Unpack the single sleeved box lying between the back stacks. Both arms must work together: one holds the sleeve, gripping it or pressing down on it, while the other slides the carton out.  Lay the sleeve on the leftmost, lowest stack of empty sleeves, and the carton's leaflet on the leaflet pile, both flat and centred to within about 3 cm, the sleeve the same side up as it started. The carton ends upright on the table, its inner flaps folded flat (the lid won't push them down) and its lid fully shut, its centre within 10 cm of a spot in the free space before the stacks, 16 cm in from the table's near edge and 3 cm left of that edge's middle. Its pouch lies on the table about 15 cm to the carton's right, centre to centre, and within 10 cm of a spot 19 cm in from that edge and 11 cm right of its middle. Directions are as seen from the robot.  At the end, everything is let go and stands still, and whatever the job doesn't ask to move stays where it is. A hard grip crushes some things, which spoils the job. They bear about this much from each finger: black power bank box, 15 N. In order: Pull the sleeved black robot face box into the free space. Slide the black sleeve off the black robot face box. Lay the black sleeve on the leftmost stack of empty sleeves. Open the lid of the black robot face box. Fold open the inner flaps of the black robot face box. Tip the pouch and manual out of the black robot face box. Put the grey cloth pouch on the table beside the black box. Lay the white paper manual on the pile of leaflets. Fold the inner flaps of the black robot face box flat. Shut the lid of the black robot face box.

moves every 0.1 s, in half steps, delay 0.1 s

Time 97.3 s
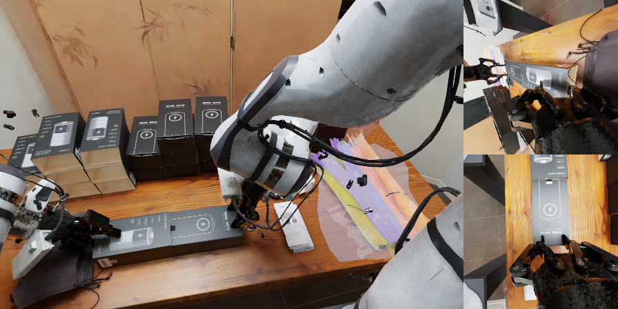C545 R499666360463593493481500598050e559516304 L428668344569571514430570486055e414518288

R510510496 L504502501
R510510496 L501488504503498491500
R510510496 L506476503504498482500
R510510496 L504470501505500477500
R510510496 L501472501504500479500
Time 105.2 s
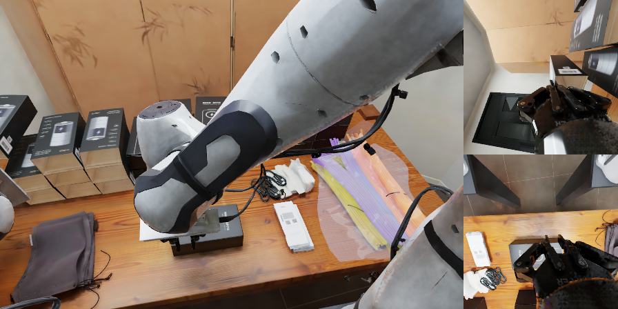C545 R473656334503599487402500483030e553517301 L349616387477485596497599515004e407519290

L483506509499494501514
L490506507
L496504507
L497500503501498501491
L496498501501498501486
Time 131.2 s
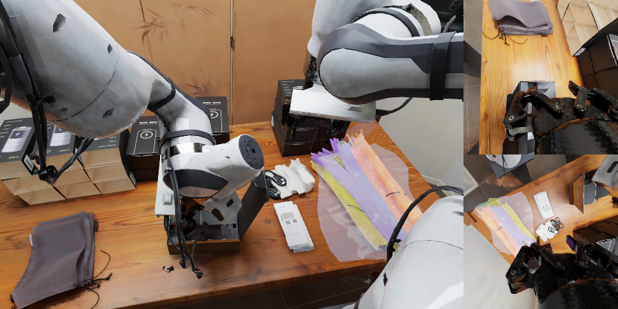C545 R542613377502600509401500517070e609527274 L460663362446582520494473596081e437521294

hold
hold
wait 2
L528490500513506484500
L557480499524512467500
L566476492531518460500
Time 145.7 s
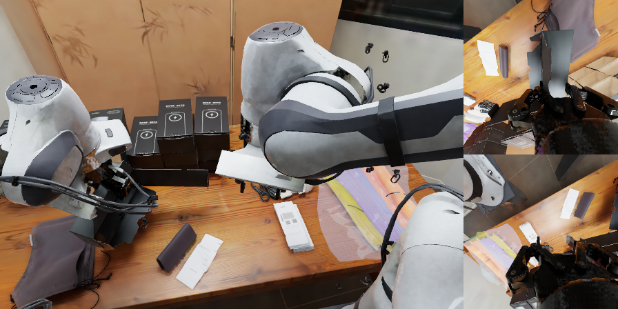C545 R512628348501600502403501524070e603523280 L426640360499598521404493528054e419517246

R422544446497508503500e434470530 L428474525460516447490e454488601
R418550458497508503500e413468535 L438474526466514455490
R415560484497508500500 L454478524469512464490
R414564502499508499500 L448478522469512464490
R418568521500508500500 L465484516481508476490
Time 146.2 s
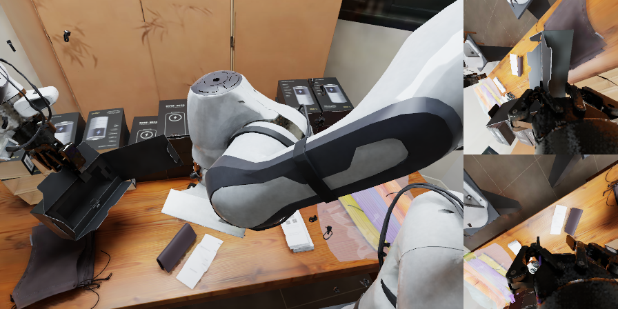C545 R491641337500600500405500531070e583516290 L409633364540591487415542533054e410515269

R421568526500508500500 L493494510494502492490
R422566528500506500500 L514502497
R418566529500506500500 L504502496
R451538516
R484508504
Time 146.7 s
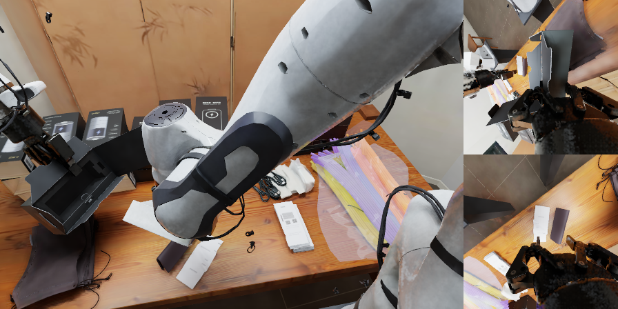C545 R472659344501600500407501536070e553517303 L406632366546587482419550532054e411516279

R504488496
R504492496
R500504500
hold
hold
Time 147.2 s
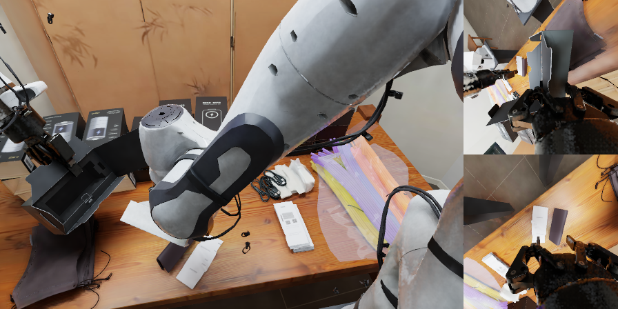C545 R472659344501600500407501537070e550518304 L406632366546587482419550532054e411516279

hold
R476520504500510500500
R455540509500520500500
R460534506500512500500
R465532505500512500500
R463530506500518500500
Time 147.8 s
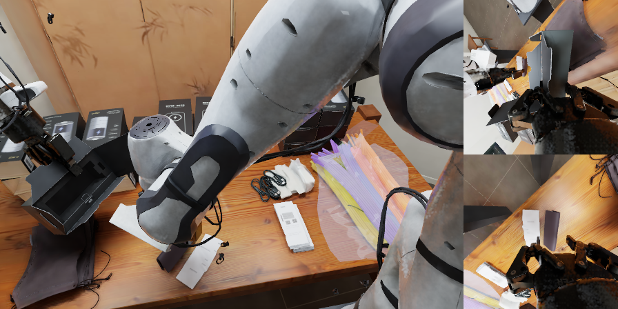C545 R465665345501600500411501546070e541521308 L406632366546587482419550532054e411516279

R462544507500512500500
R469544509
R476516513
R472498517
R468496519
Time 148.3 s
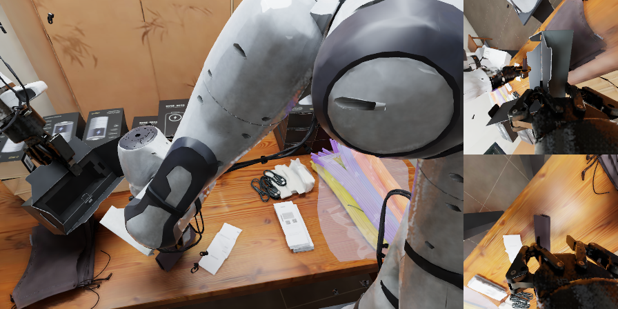C545 R457673348500600500414500552070e532526311 L406632366546587482419550532054e411516279

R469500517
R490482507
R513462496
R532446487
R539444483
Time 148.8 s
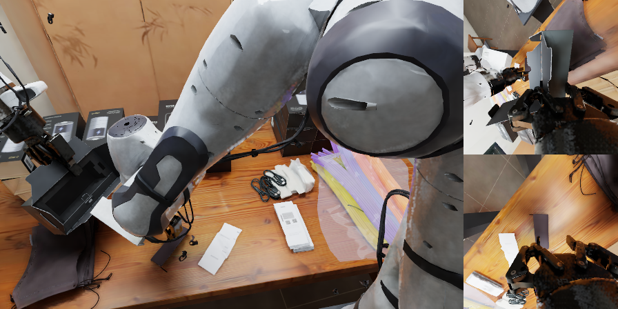C545 R455668350500600500414500552070e532526311 L406632366546587482419550532054e411516279

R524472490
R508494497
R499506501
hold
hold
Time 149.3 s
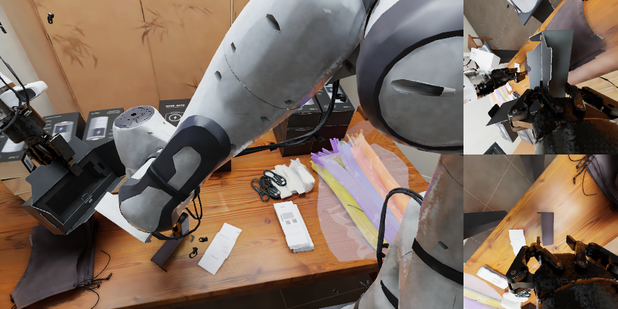C545 R459663348500600499414500551070e539522309 L406632366546587482419550532054e411516279

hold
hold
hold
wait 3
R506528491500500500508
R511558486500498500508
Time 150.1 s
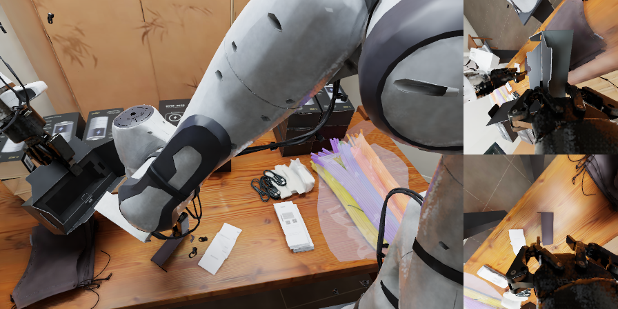C545 R459663348501600500414501551071e539522309 L406632366546587482419550532054e411516279

R507554487501498501506
R500550494
R499544496
R500540497
R496526499
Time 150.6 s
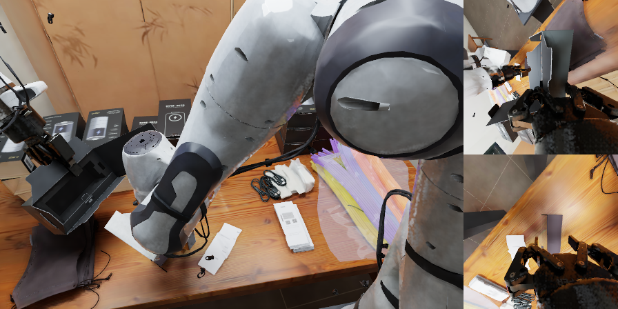C545 R461676346501600500414501551078e532526311 L406632366546587482419550532054e411516279

R496508501
R499514499
R499522499
R497514500
R496504501
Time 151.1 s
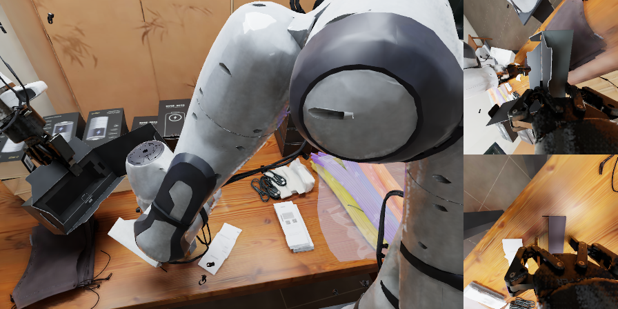C545 R461681346501600501414500551078e529528312 L406632366546587482419550532054e411516279

R497500500499500501460
R497500500497500500460
R499500499497500500460
R497500500499500501460
R500502497500498500460
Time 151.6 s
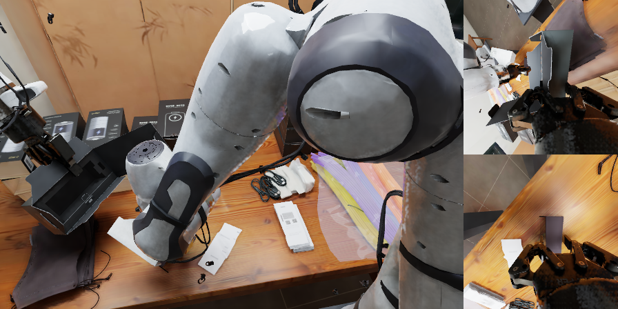C545 R460680346500600500414500551051e529528312 L406632366546587482419550532054e411516279

R503500497500498500460
R499482499500500500460
R500464500499500501460
R500452500
R503456500
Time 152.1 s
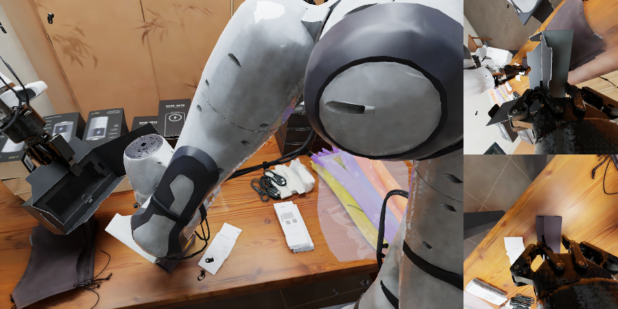C545 R460675346500600500414500550047e531526311 L406632366546587482419550532054e411516279

R501480499
hold
R500506500
R499504501
hold
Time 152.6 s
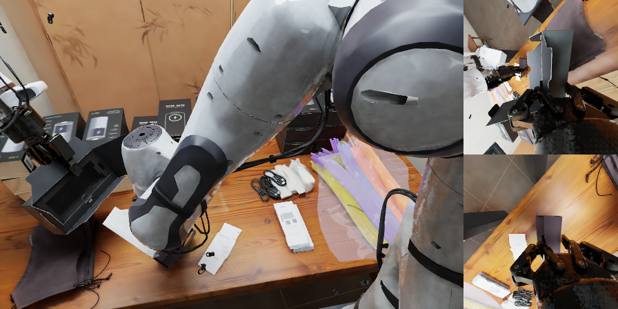C545 R461671346500600500414500550047e536524310 L406632366546587482419550532054e411516279

hold
R526498514
R553494526
R571488533
R540490517
R535496512500490500490
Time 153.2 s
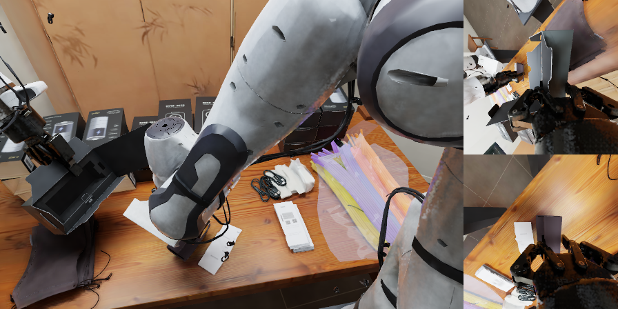C545 R471670351500600500414500550047e541522310 L406632366546587482419550532054e411516279

R547500521500480500490
R561498529500480500490
R554496528501474501490
R545500519500466500490
R548504522500466500490
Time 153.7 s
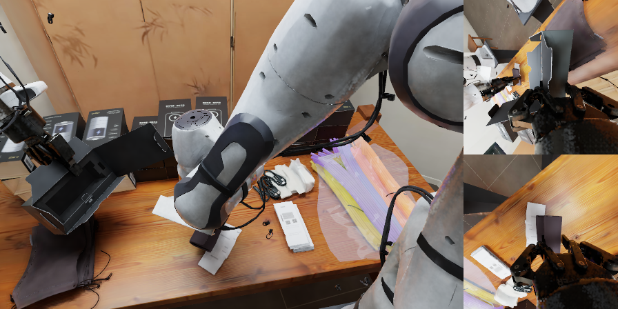C545 R483669356501600500405501532047e547519310 L406632366546587482419550532054e411516279

R551500525500466500490
R548500522501464501490
R548500522501464501490
R550502524501464501490
R547500524500464500490
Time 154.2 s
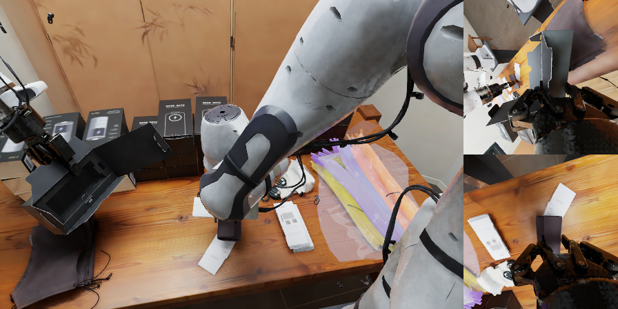C545 R496670362501600501400501499047e552518310 L406632366546587482419550532054e411516279

R547500524500464500490
R548500522500464500490
R548506522500464500490
R548510522500464500490
R533532518501476501490
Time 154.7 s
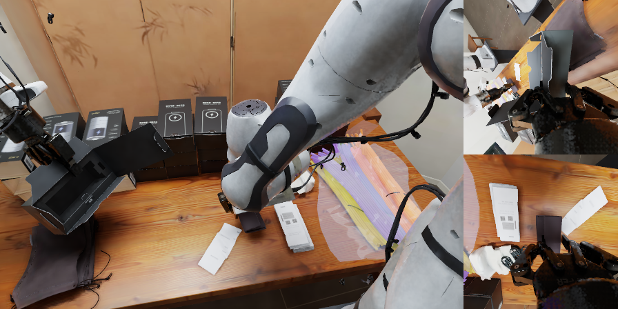C545 R508671367501600500406501465047e555518311 L406632366546587482419550532054e411516279

R518552510501488501490
R503546503
R497522503
R496504504
R500508500
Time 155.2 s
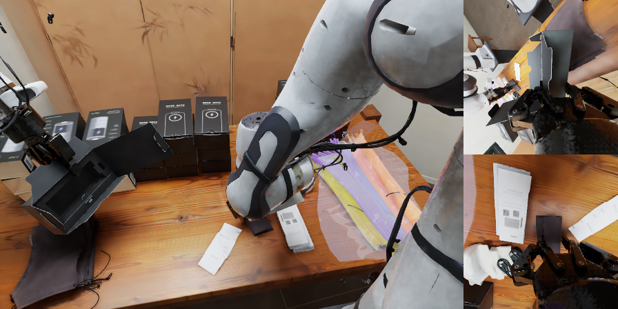C545 R512679369500600501410501457047e549520317 L406632366546587482419550532054e411516279

R500510500499500501524
R499504501499500501524
R499502501500500500524
R499502501500500500517
R494458497499506499508
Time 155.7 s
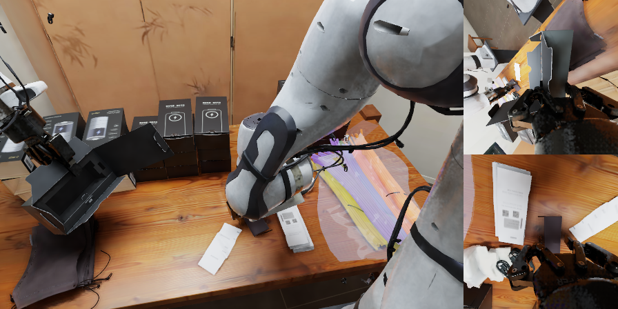C545 R512680369500600501410500457067e550520317 L406632366546587482419550532054e411516279

R493414496497512500500
R486414483494522500506
R486452475494532500506
R477496475493536499500
R473494476493538501500
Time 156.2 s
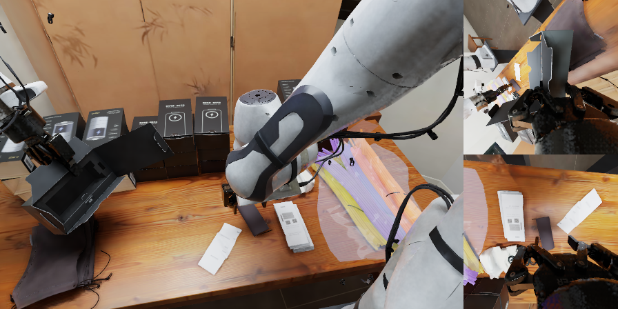C545 R509666366500600497403499476077e561516307 L406632366546587482419550532054e411516279

R474488478493536501500
R477488475493536501500
R476492473492536500500
R476492476492536500500
R474492478494536500500
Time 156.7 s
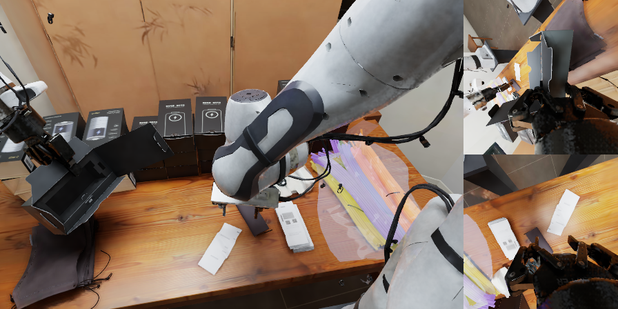C545 R503664360497600491401498510077e561516305 L406632366546587482419550532054e411516279

R474492475493536501500
R477492475493532501500
R481494482494528500500
R483494486497522500500
R490496490497512500500
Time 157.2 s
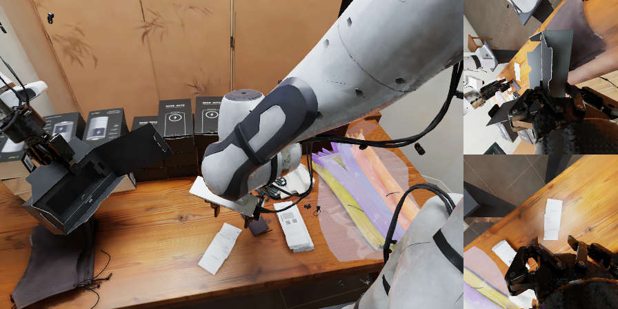C545 R498662354494599488408499539077e561516304 L406632366546587482419550532054e411516279

R491496492497510503500
R490496490496514501500
R489496489497516500500
R487496487497516500500
R490496490499514501500
